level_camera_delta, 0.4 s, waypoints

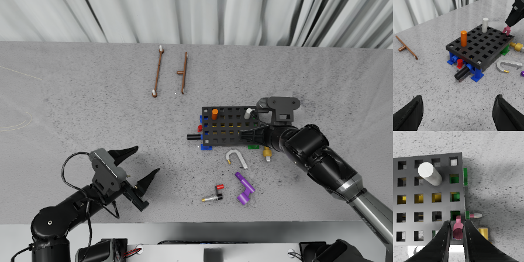R 183 633 252, -8 86 50, 100 8 1, 10. L -122 580 154, 64 37 67, 71 5 -70, 67. Camera 740, 0 93 37, 100 0 0

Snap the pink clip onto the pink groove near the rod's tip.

R513500503501498489490 L500500500499500499501
